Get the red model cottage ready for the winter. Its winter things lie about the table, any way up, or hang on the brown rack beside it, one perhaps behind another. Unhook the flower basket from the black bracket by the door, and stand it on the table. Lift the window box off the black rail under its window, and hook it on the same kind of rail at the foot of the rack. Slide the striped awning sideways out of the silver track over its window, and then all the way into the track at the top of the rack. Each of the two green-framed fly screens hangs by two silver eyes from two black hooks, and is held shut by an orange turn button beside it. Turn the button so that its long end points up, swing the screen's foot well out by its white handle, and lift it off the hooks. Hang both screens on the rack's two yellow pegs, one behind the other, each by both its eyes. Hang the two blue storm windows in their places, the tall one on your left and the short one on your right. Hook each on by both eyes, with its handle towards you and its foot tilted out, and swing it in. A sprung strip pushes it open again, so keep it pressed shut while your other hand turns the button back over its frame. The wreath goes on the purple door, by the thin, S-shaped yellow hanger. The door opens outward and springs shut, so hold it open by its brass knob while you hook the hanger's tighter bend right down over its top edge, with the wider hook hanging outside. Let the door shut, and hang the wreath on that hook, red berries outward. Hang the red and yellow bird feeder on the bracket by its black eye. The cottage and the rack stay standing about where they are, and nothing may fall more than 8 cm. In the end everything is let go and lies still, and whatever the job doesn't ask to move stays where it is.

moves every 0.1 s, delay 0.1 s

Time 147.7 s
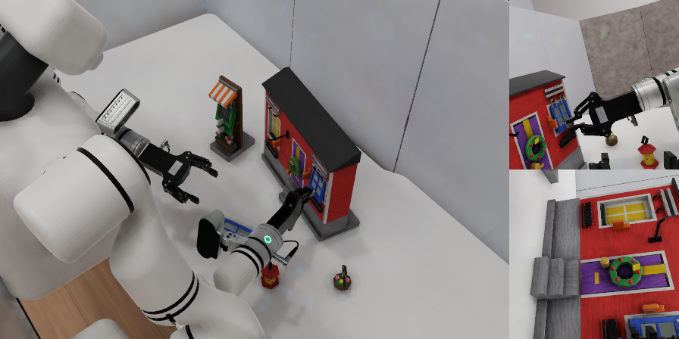C547 R523715438555513582513401506012e483665334 L475715439586514451449522417062e382654481

hold
hold
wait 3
R502502501501500498500 L505500501499497500495
R504502502502500496500 L510500502499495501495
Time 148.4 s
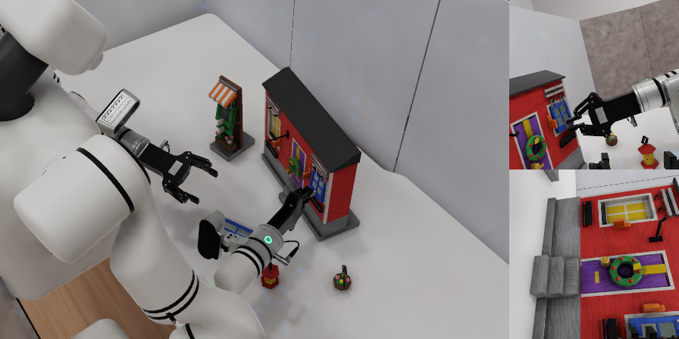C547 R523715438555512583512401506012e483665335 L475715439586514452450522416061e382654480

R506503503502501494500 L521499503497490502495
R506503503502501494500 L530499504496487503495
R504502502501501497500 L535498502495486504495
R502502501 L537497502496486504495
